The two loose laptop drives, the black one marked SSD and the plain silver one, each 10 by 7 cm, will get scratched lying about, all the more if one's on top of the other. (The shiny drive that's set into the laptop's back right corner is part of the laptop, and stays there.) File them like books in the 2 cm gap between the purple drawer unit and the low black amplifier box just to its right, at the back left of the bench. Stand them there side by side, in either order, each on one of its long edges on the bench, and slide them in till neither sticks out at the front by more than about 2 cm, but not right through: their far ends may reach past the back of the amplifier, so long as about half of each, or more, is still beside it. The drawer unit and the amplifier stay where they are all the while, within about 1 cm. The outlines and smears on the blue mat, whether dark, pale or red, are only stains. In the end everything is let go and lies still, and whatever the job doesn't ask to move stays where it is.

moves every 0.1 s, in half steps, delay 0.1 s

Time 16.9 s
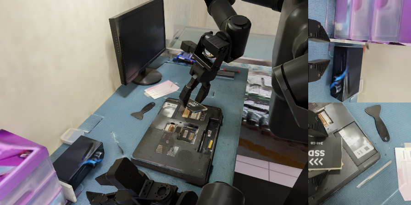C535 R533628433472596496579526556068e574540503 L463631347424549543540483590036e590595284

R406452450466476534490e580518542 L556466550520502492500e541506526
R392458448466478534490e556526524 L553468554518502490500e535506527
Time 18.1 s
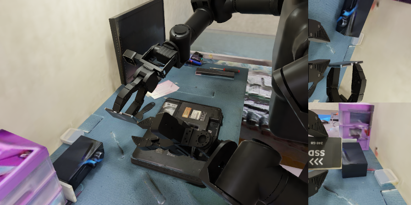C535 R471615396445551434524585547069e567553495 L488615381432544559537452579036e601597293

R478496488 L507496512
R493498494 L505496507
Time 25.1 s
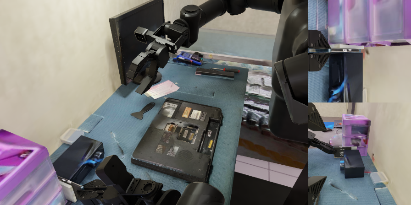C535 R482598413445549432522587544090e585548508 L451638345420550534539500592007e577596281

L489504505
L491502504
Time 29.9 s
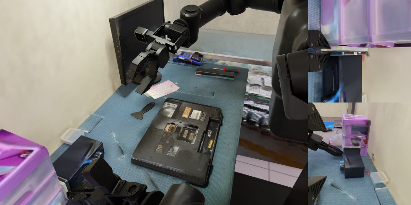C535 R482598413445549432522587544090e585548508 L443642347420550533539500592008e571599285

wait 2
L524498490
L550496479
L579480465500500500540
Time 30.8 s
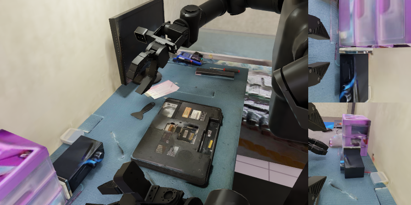C535 R482598413445549432522587544090e585548508 L463635338420550534539500592053e589589278

L531476485500500500540e540484503
L516486491500500500534
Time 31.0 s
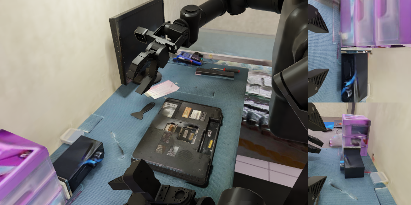C535 R482598413445549432522587544090e585548508 L467632337420550534539500592080e594587277

L505496496500500500522
L501500497500500500511
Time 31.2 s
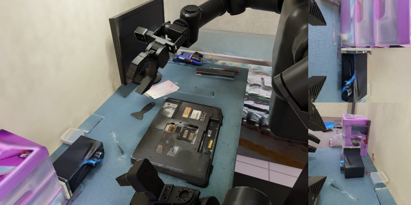C535 R482598413445549432522587544090e585548508 L468631336420550534539500592105e596586277

hold
hold
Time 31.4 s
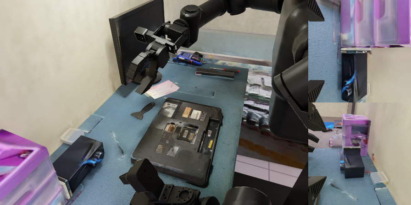C535 R482598413445549432522587544090e585548508 L468631336420550534539500592108e596586277

hold
hold
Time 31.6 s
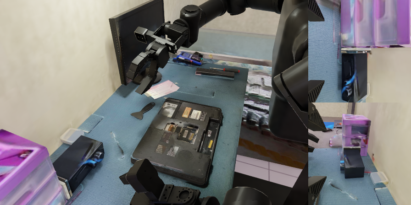C535 R482598413445549432522587544090e585548508 L468631336420550534539500592108e596586277

hold
hold
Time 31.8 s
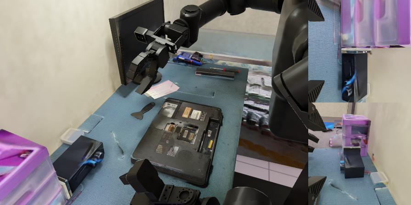C535 R482598413445549432522587544090e585548508 L468631336420550534539500592108e596586277

hold
hold
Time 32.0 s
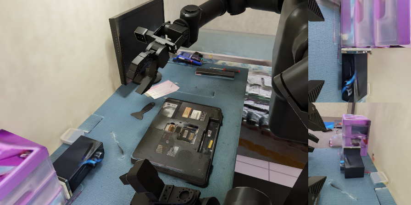C535 R482598413445549432522587544090e585548508 L468631336420550534539500592108e596586277

hold
hold
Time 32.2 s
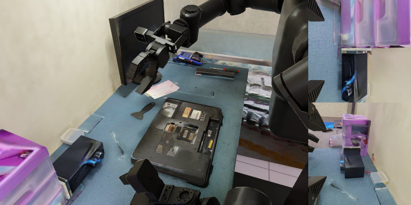C535 R482598413445549432522587544090e585548508 L468631336420550534539500592108e596586277

hold
hold
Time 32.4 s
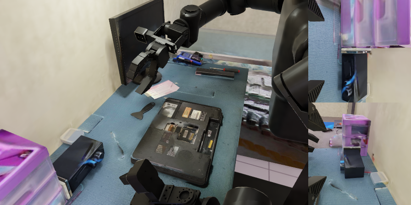C535 R482598413445549432522587544090e585548508 L468631336420550534539500592108e596586277

hold
hold
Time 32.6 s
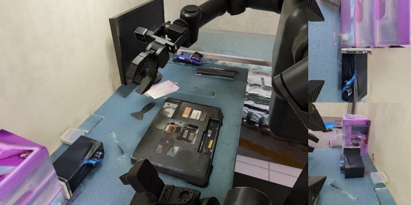C535 R482598413445549432522587544090e585548508 L468631336420550534539500592108e596586277

done
